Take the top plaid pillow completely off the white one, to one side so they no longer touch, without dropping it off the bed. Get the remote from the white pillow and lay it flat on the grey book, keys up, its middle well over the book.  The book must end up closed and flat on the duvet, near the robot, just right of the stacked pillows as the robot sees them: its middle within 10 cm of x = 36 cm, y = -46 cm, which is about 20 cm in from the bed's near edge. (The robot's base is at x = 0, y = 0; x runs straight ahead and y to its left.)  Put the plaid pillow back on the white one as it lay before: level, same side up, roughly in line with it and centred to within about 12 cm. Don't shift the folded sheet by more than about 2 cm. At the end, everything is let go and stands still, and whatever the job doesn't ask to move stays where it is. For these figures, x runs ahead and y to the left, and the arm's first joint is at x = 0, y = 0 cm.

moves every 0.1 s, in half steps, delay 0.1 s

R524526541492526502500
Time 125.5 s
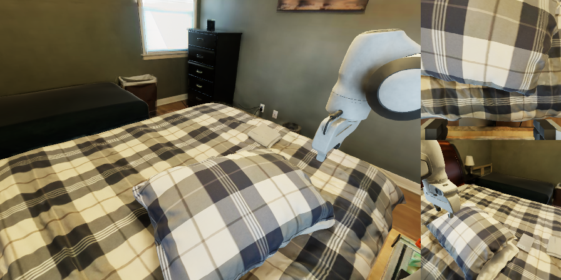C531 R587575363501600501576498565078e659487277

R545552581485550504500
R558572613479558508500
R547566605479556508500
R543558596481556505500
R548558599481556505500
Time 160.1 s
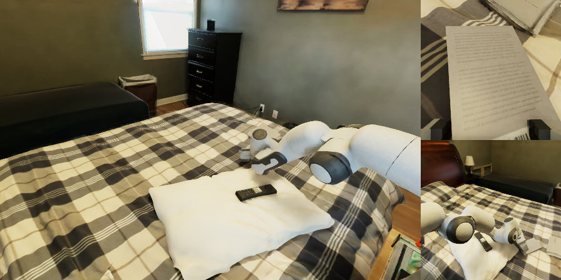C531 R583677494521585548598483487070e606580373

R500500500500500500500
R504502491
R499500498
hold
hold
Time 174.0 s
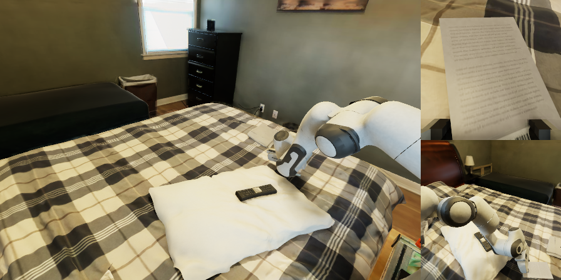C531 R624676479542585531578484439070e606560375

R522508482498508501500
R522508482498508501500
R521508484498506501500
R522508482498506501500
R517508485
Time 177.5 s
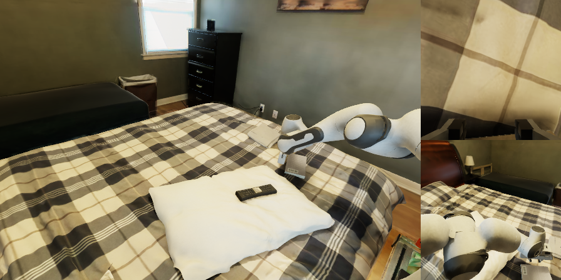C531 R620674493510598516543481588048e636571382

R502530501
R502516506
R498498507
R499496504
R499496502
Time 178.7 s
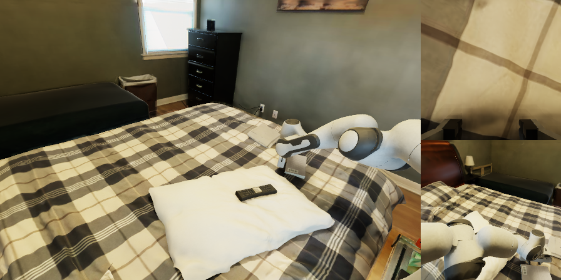C531 R620679494510598516541482589052e635580380

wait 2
R507498496496500501500
R516496491495500504500
R525494491493504506500
R528494490493506506500
R530496490493508506500
R530494488493512506500
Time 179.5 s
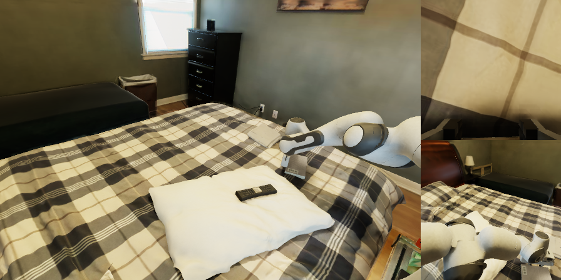C531 R625678492507599510545487588052e639576381

R541494485497516505500
R547494483499516502500
R550496478499518504500
R551498474500518506500
R550498472500516506500
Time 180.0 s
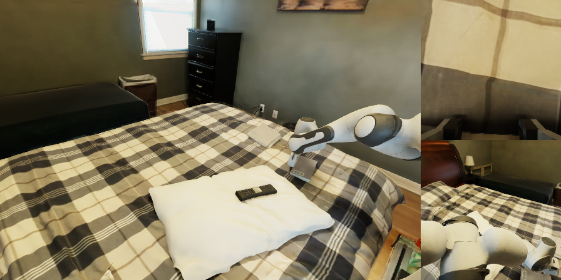C531 R637677488504600507558492581052e646568381

R551498467500516506500
R547500467500514506500
R546500465500514506500
R546502463499512504500
R544500463501510502500
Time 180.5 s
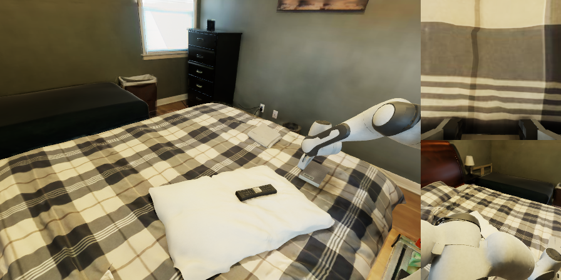C531 R650677479500600505570496572052e656559380

R538500465500508500500e511468495
R534502466498508499500e507472496
R526504472498506499500
R521502478
R521502478500502500500
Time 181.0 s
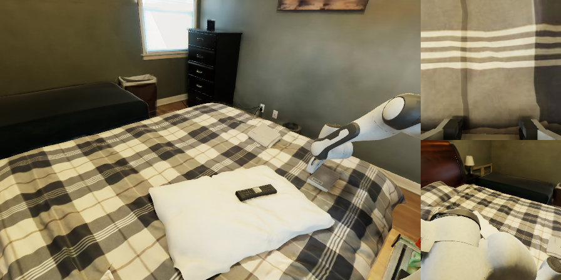C531 R659677471500600504575497566052e660552379

R521500478499504498500
R509500489
hold
R496502501
hold
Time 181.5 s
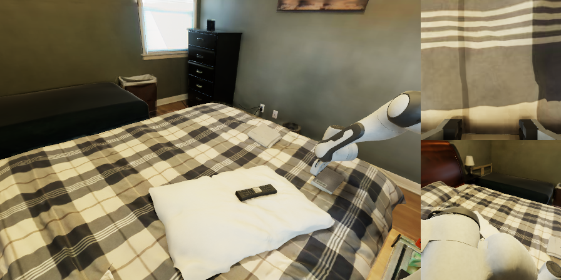C531 R663677468501600503576497565052e661550378

hold
hold
hold
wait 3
R495456505
R491412511
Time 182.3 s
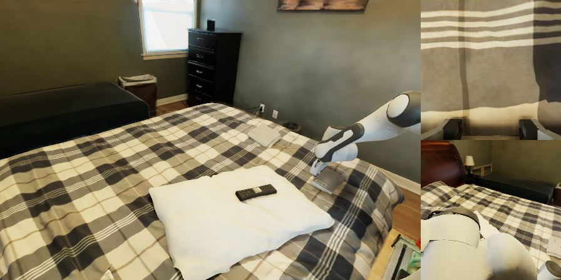C531 R662677468501600504576496565052e661548378

R480386503498496501500
R473398491498492501500
R444438468499482502526
R422456451498472501526
R399466434498464501515
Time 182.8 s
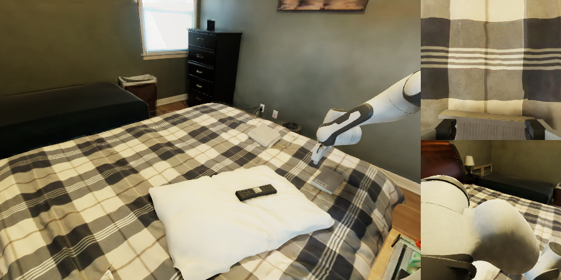C531 R653654467501600504569497573071e659531373

R394470429499460498500
R393474426500458500500
R393476428500458500500
R396474429498458501500
R396474429498460499500
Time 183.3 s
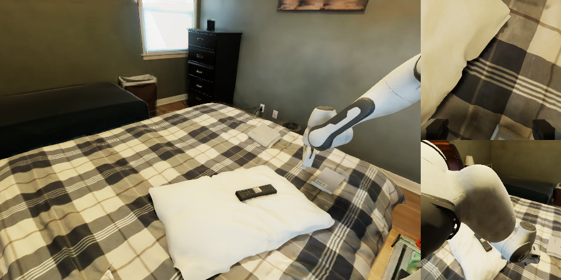C531 R624647449500600503536497593077e651518367

R394474429499460498500e452458476
R394474429499458498500e451462474
R394474429498460501500
R396474431498460501500
R401474432498458499500
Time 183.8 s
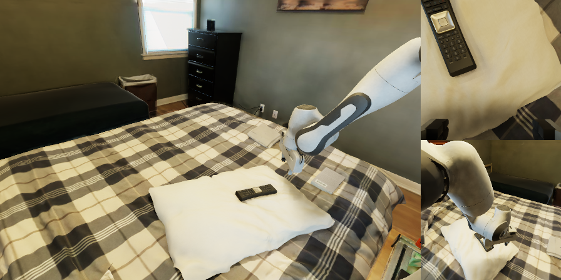C531 R595641431499600502498498600077e640509362

R396476429498458499500
R394474429498460499500
R396474431499460498500
R446486461499478498500
R489496491
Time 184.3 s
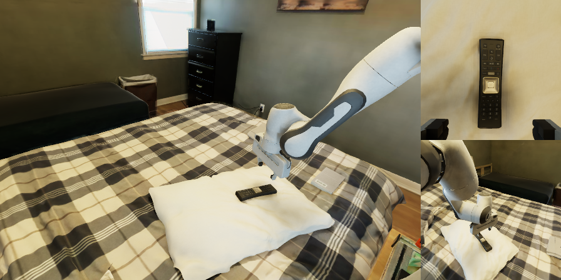C531 R567635414499600500462499592077e633505358

R517502508
R507502502
R494500493
R499500496
hold
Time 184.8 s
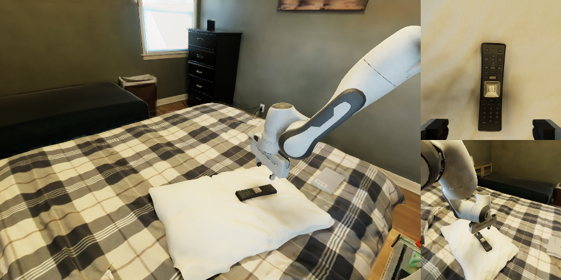C531 R567635414499600500461499592077e632505358

hold
hold
hold
hold
R495530497500502500500
R491560496500506500500
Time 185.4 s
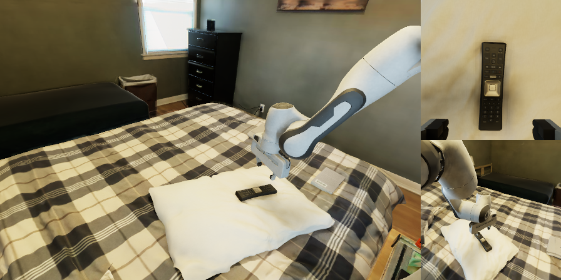C531 R568635414500600500461500592077e631506358

R487570497
R488568503502506499500
R491556506502506499500
R490554501502504499500
R492548502
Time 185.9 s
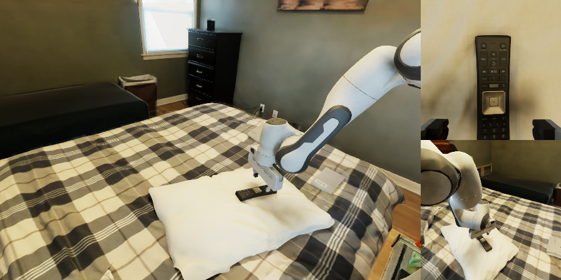C531 R565651412500600500466500594077e627514365

R497536505
R499532502
R498524501
R499520502
R499516504
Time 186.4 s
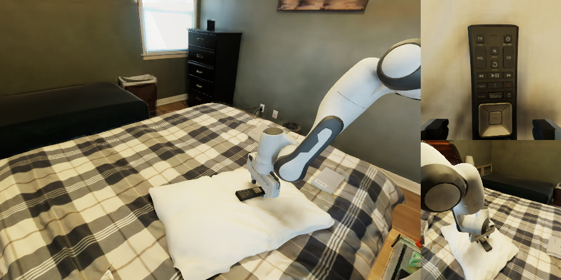C531 R565659412500600500467500594077e624520368

R499520502
R499520502
R499518502
R499518502
R498514501
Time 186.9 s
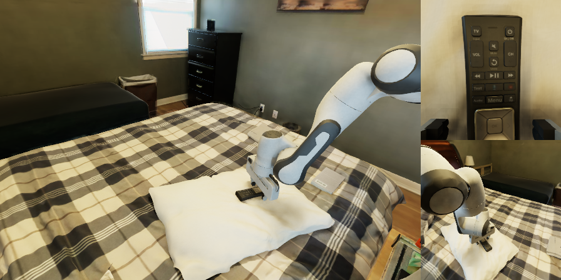C531 R565662412500600500467500594077e623523370

R498508501500502500494
R499502502500502500494
R499502502500500500489
R498502501500500500489
R498504501500500500489
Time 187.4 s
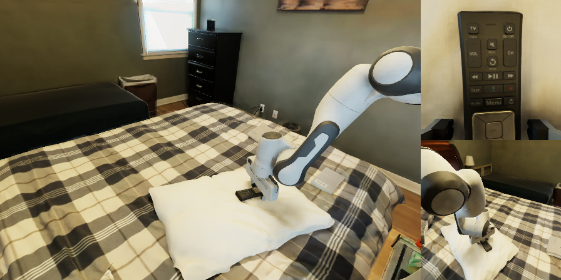C531 R565663413500600500467500594058e622524370

R498502501500500500489
R500502500500500500489
R500500500500500500489
R500500500500500500494
R500500500500500500494
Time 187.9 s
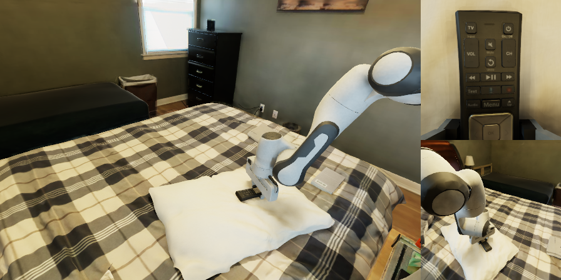C531 R565664413500600500467500594049e622524370

R500500500500500500494
R500500500500500500504
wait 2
R502462501
R502424501
R532416510500496500500
R558442515
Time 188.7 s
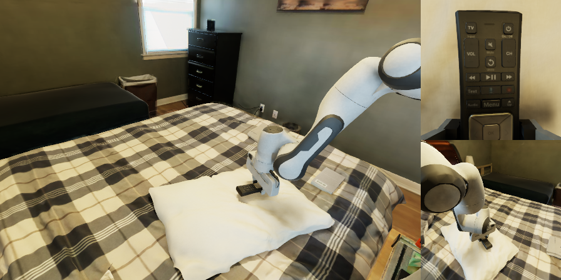C531 R565654414500600501467499594049e626519368

R591486529498494501500
R606500538499490502500
R611498540501488502500
R608498539501488502500
R606498539500490500500
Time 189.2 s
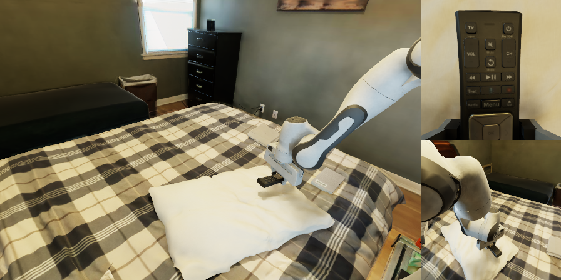C531 R590651423500600500460500591049e640514366

R604498540500490500500
R607500541500490500500
R607500541500490500500
R607502541500488500500
R605500542500488500500
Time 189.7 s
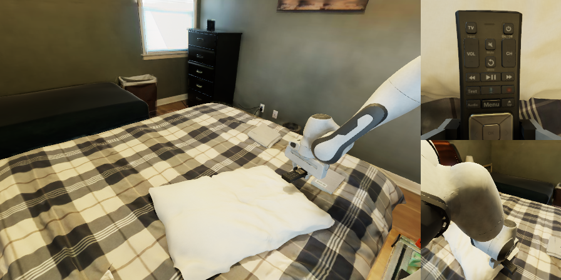C531 R619651434500600500451500587049e655515365

R603502542499490502500
R605500542499490502500
R605500544499490502500e537518498
R605500544500490500500e533520499
R598504542500490500500
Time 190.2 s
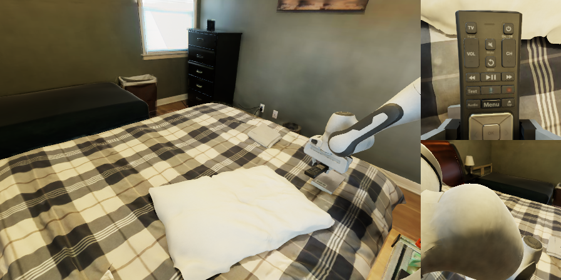C531 R648651444500600500443499582049e668520364

R596508540500490500500
R581520532499492502500
R562528529499494502500
R528546517
R516558512
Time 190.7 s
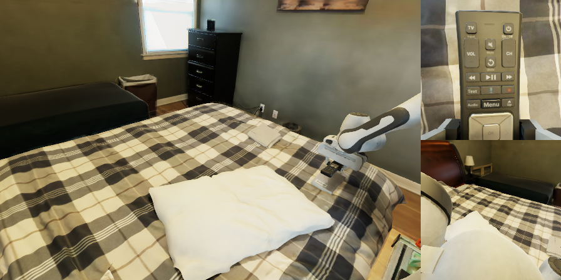C531 R669656453499600500438499578049e677529365

R504566505
R502568506
R499544504
R501524504
R501510504
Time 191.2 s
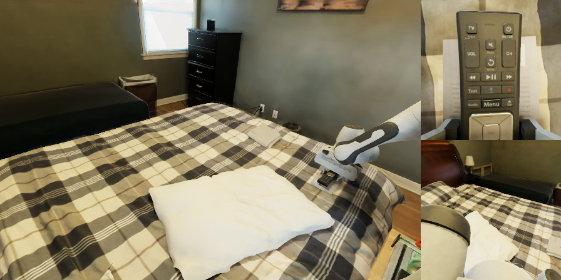C531 R670670453499600500438499578049e678540369

R500516500
R500514500
R500508500
hold
hold
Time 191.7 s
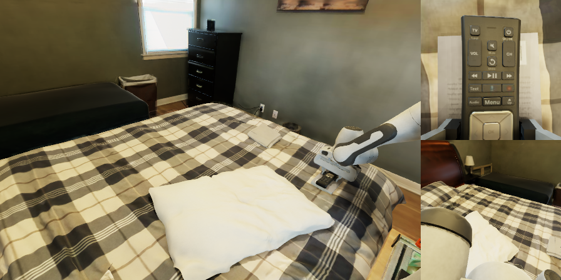C531 R670672454499600500437499578049e677542370

R502502499499498498530
R502502499499498498530
R500500500500500500521
hold
hold
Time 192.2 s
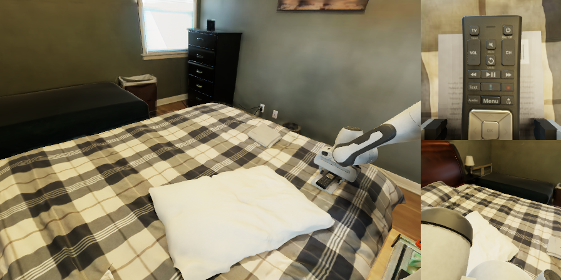C531 R670673454500600500437500578079e677542370

hold
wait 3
R500496500
R500490500
R500468500
R499450498
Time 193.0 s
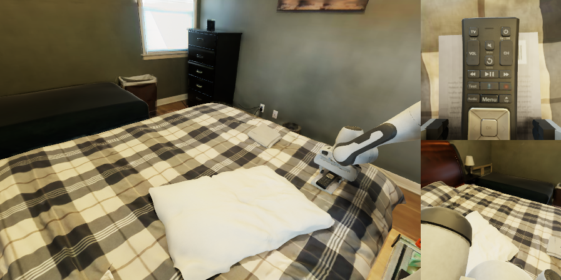C531 R670671454499600500437499578077e677540369

R501418498
R501402496
R492394492
R482398486498502499500
R453424471494506500500
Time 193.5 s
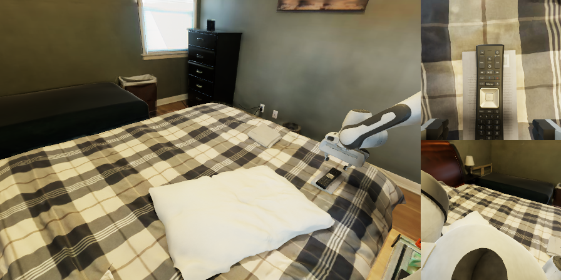C531 R670648454500600500437500578077e676525363

R429442461491510498500
R398468447487514497500
R384478440484516496500
R375484437485516498500
R379482438487516497500
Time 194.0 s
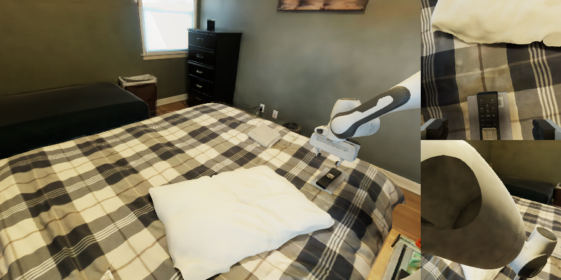C531 R646637441500599489446509584077e666511358

R383482435484518496500e438468492
R379482438484518496500e436472495
R376482441484516496500
R380484439484516496500
R384484438485518498500
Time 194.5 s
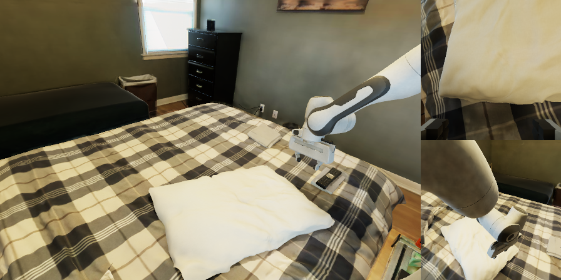C531 R613633425500597475460523589077e651505357

R382482439487518497500
R379482438484516496500
R379482438484516496500
R378484442485518498500
R377484442485518498500
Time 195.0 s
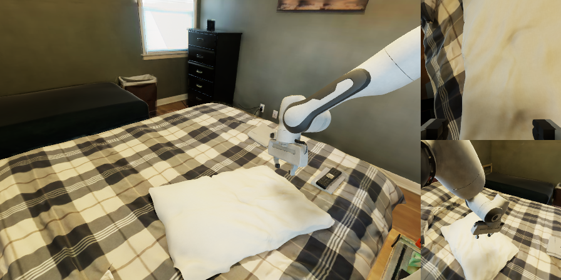C531 R581628407498592462474536590077e641504357

R377486442485516498500e448510508
R377484442484516496500e444514509
R377484442484518496500
R377486442484518496500
R377488444485518498500
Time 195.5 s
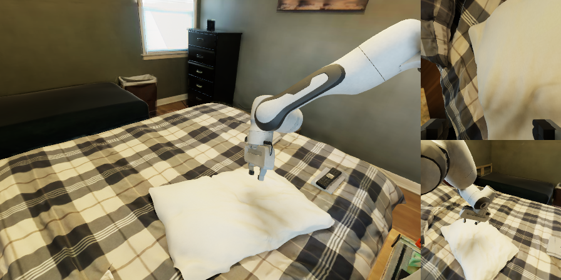C531 R548624391493586450489549586077e628507359

R377486442485516498500
R376484441485516498500
R377484442484516496500
R377486442484516496500
R375486443484518496500
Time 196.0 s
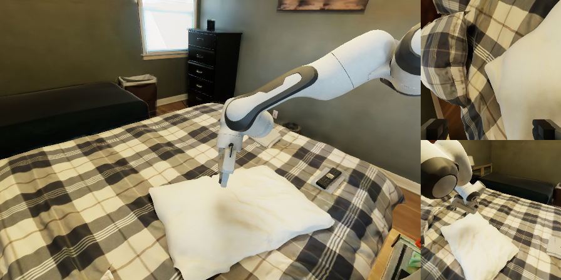C531 R516619374486579440503561579077e615515362

R375486443484518496500e428540495
R375486443485516498500e427544489
R373488443485516498500
R373488443484518496500
R375488445484518496500
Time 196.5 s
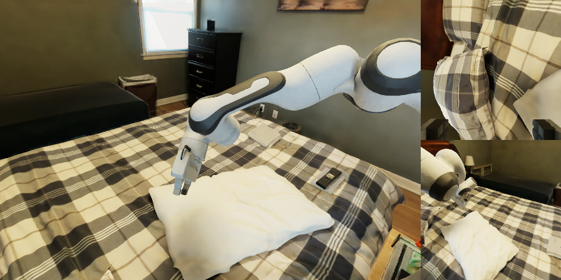C531 R483615358478570432516572568077e598526360

R375486443485516498500
R425492467491508498500
R476502496
R511502516
R506500509
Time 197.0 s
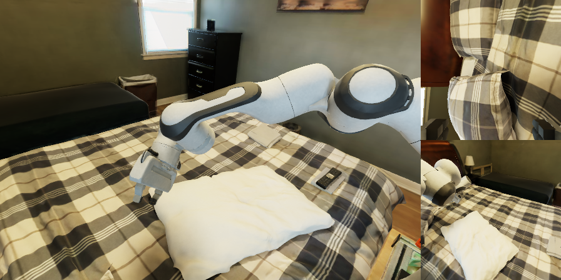C531 R464613349472564428523577560077e586536356

R500502492
R498504494
R501502504
R504500505
hold
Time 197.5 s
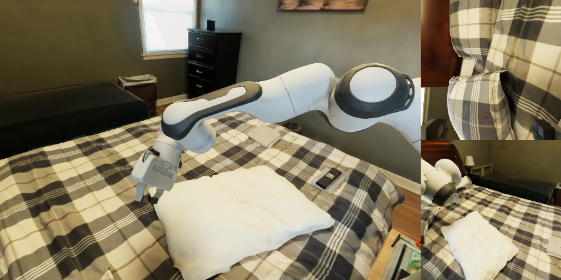C531 R464613350473564428523577560077e586536356

hold
hold
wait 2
R494524485494500502500
R487548468489500505500
R482556465487502506500
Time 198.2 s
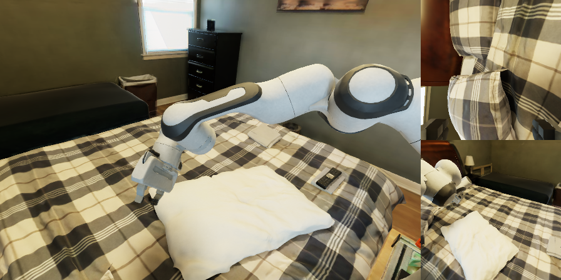C531 R464616347473563427522578558077e586538356

R481552470487502506500
R481542470487500506500
R484542471487500506500
R483552469487500506500
R481550468485502506500
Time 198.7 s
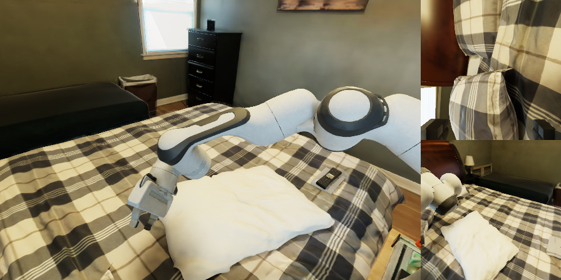C531 R460630339470553421519585549077e582550357

R484544471487500506500
R483548469489500505500
R481548470487500506500
R484544471487500506500
R485550475487502506500
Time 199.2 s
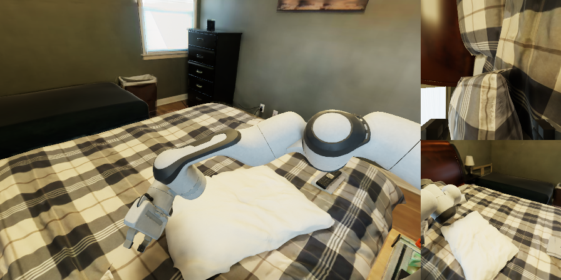C531 R457642330468543415516590540077e578564354

R485544475487502506500
R484550473487500506500
R484556473487500506500e473564447
R483540476491500505500e476548449
R483526476493500504500
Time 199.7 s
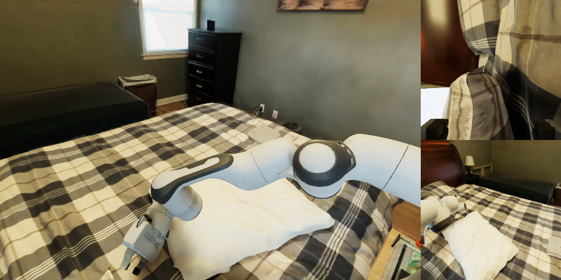C531 R454655323466532412512595530077e574579346

R486514473
R489510474
R489502476
R487500476
R491504482e485496477
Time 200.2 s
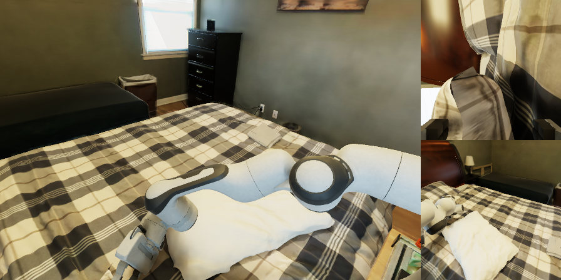C531 R451658316466530411511595528077e571583340

R494502493e488494480
R494500493
R494502487
R496504485
R493504483
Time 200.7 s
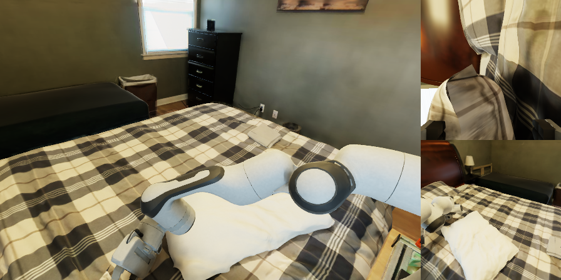C531 R450658314466530411511596528077e569583336

R494504485
R498504492500500500460
R499504498500500500460
R499502498500500500460
R499502498498500501460
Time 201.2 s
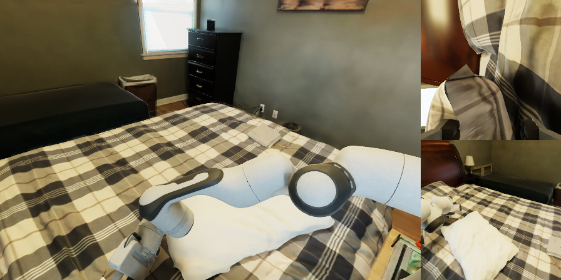C531 R449659312466530411511595528053e568583335

R499500498498500501460
R499500498498500501460e496496493
R499500498500500500460
hold
hold
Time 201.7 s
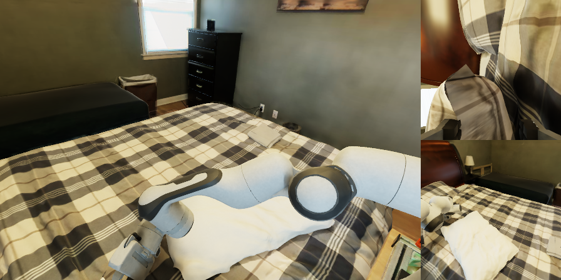C531 R449659311466530411511595528052e568583334

hold
hold
hold
R505476519504494505490
R511452539507488511490
R513430556510486514490
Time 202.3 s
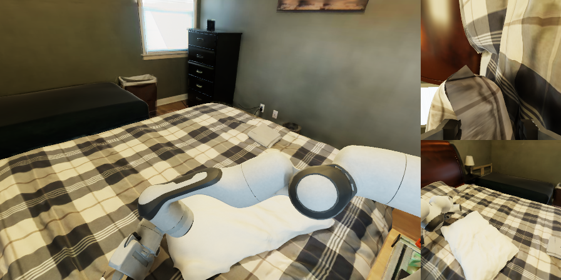C531 R449657313467530410508595529052e568581335

R516428560511490511490
R519430555510496508490
R517424555512500505490
R521420575511502503490
R524420589513502501490
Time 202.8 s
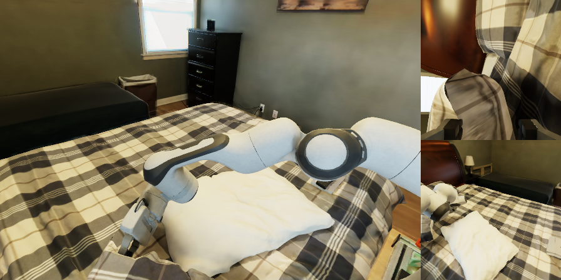C531 R453638328469536412498592539051e572564346

R529434608510504499490
R532444618510506497490
R535448621507508496490
R535446619509506495490
R532438616511506495490
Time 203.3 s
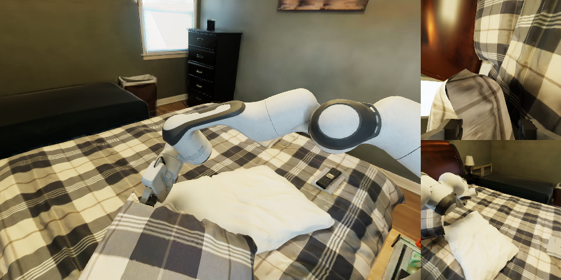C531 R461622357465543417502589545051e580551355

R532434616513506494490
R537434614513508494490
R541434611511508495490
R542434609511508495490
R544434608511508493490
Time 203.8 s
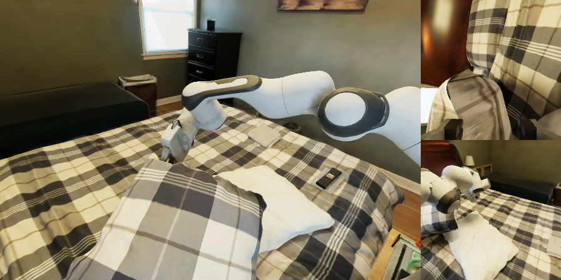C531 R471606386462553424509584553050e586546360

R548434607509510494490
R550436607509514495490
R556442607507518496490
R560444606507522496490
R565444602507526494490
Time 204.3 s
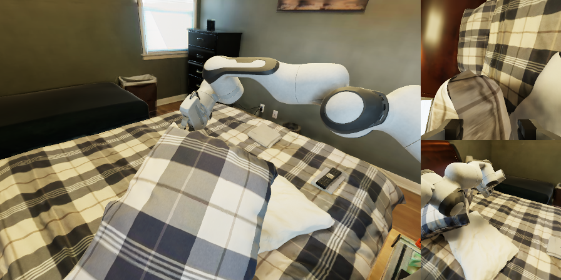C531 R485592415455560434521579558049e593546365

R567444600507528494490
R567450594505528495490
R567454587505526495490
R561472572503522497490
R556486561502516499490
